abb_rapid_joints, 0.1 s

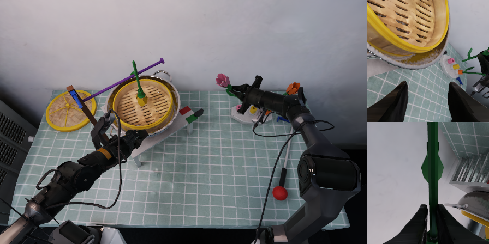R joints -6 106 -73 81 47 45, 485 -196 207, 63 65 -42, -77 46 -43, 7. L joints -28 58 -39 -20 18 -47, 273 122 252, 70 -48 -53, 19 -60 78, 39. Camera -17 -15 849, 50 1 -87, 1 -100 0
T_ROB_R: MoveAbsJ [-6.3,105.6,-73.0,80.7,47.3,45.4], vmax, fine, tool0;
T_ROB_R: g_MoveTo 7.2;
T_ROB_L: MoveAbsJ [-27.6,57.9,-39.0,-19.9,17.9,-46.5], vmax, fine, tool0;
T_ROB_L: g_MoveTo 39.1;

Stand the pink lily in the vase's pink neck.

T_ROB_R: MoveAbsJ [-9.4,110.7,-75.5,85.5,53.1,48.2], vmax, fine, tool0;
T_ROB_R: g_MoveTo 0.0;
T_ROB_L: g_MoveTo 40.2;
